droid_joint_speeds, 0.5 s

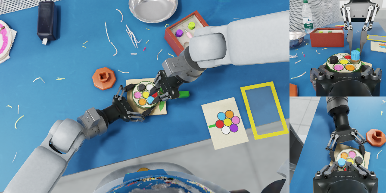R joints 34 54 -110 106 53 -9 -27, 331 -54 67, -13 48 -87, 97 25 0, 20. L joints 78 -58 1 -98 -12 1 28, 359 -45 21, 41 -85 -33, -90 -44 0, 90. Camera 80 2 1021, 27 -4 -96, -13 -99 0

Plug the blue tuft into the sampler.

[-0.07, 0.03, -0.01, -0.05, -0.02, 0.03, 0.04, 1.00, 0.00, 0.00, 0.00, 0.00, 0.00, 0.00, 0.00, 0.51]
